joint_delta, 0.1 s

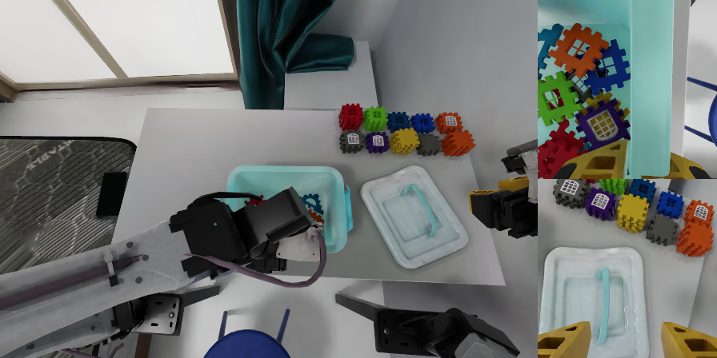R joints -24 56 52 -52 -20 -41, 250 -357 199, 61 11 -79, 36 -92 14, 44. L joints -61 90 61 -41 7 27, 151 -1 103, 7 -35 -94, -100 -3 -6, 3. Camera 95 5 613, 36 5 -93, 6 -100 -3

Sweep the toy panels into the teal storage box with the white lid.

R500500500500500500501 L497500485511511500497
